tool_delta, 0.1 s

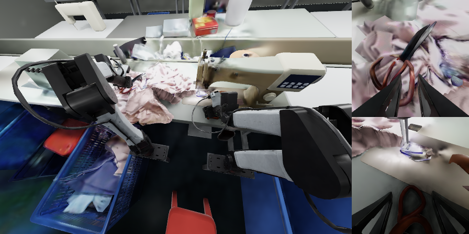R 170 530 341, -20 71 68, 96 0 29, 78. L -352 453 508, -2 81 59, 98 12 -13, 34. Camera 558, -7 88 47, 100 8 0

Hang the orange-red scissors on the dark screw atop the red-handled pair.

R491500506500498501501 L484505515499496499499
